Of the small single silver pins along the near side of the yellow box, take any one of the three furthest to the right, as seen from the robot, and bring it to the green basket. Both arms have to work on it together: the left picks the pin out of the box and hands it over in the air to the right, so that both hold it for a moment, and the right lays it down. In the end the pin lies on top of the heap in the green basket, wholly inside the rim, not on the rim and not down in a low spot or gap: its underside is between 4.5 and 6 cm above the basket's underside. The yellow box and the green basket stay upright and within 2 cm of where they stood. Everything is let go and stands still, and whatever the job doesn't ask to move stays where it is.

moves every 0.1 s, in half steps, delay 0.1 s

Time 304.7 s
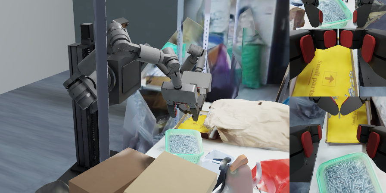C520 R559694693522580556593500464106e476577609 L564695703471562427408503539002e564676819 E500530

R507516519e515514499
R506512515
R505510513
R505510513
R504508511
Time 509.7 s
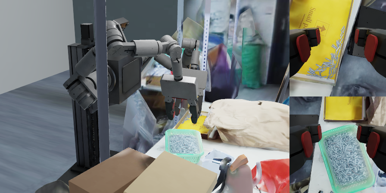C520 R553685666516589542593500464106e470575599 L567711733484589458402492520106e570661825 E500530

L499500496500494500500
L499502496503494501500
L500502494
L500500494500496500500
L499502498
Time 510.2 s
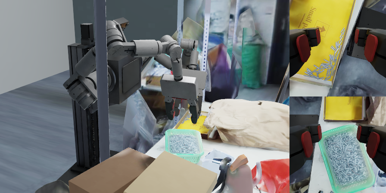C520 R553685666516589542593500464106e470575599 L567711732486590458401492515106e571660825 E500530

L500504500
L500506500
L500506500e500494511
L500504500e501492513
L502504499
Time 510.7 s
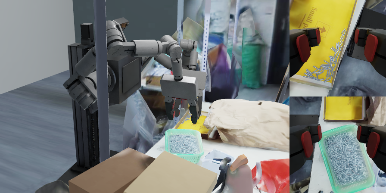C520 R553685666516589542593500464106e470575599 L567712732487589457401492514106e570661826 E500530

L500504500
hold
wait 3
L503504503
L506506504
L504506505
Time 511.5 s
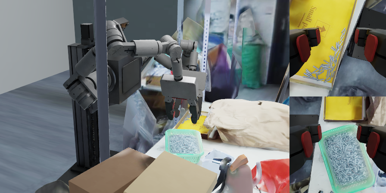C520 R553685666516589542593500464106e470575599 L567713732487589457401492515106e570661827 E500530

L503506501
L500506500
L500506500
L501506502500504500500
L501504502497506499500
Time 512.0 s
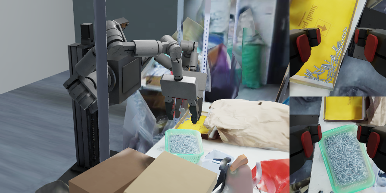C520 R553685666516589542593500464106e470575599 L568714732487589457401493516105e570661829 E500530

L501504504497510499500e498496518
L500502504496514500500e498492518
L500502504496516500500
L500504504496516500500
L502502506495518498500
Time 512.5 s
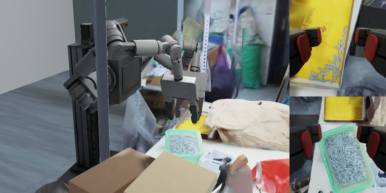C520 R553685666516589542593500464106e470575599 L569714733483588455404496528105e569661831 E500530

L502502506493520498500
L500504506494520500500
L502504506494520500500
L502504506494520500500
L502504506494520500500
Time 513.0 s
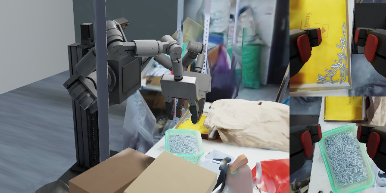C520 R553685666516589542593500464106e471575599 L570714734475585453411499546105e568662832 E500530

L501504504494518500500
L501504504496516500500
L500504504496516500500
L501504504496514500500
L501504504496510501500
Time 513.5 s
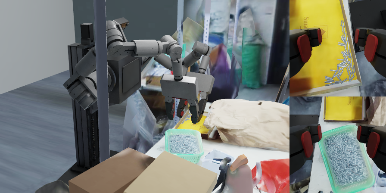C520 R553685666516589542593500464106e471575599 L570715735469583453420504559105e569661831 E500530

L500504504498508501500
L499502503
L499498503
L499496503
L501494502
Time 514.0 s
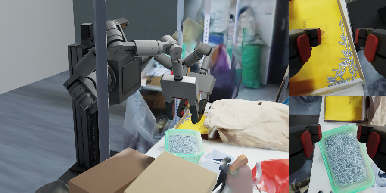C520 R553685666516589542593500464106e471575599 L570715735467582454422504562106e569661830 E500530

L500488500
L500484500
L501492502
hold
hold
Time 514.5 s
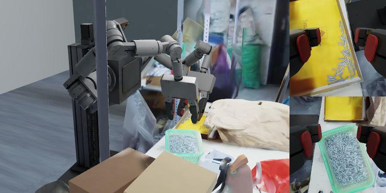C520 R553685666516589542593500464106e470575599 L570713735467583454422503562106e569660830 E500530

hold
L498498494503486501500
L496498489503474501500
L495500487503468501500
L496500489504468500500
L497500486504468500500
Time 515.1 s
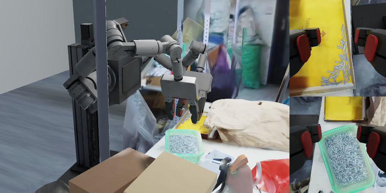C520 R553685666516589542593500464106e470575599 L569712733476583450410501544106e568663833 E500530

L497500486504468500500
L497506493502482499500
L501514497
L503514501
L500510500
